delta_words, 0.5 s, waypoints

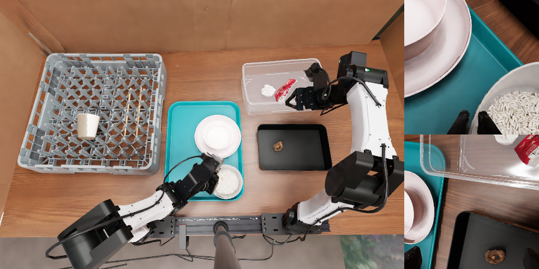R 295 708 350, -43 87 24, 90 39 19, 68. L 30 850 154, 58 65 48, 74 -19 -64, 9. Camera 914, -3 95 32, 100 3 0

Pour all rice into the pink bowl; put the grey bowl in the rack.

R left 2 up 4 near 16 ccw 1 tipleft 3 open 1 L right 2 up 56 away 14 tipaway 3 ccw 1 tipright 3 close 9
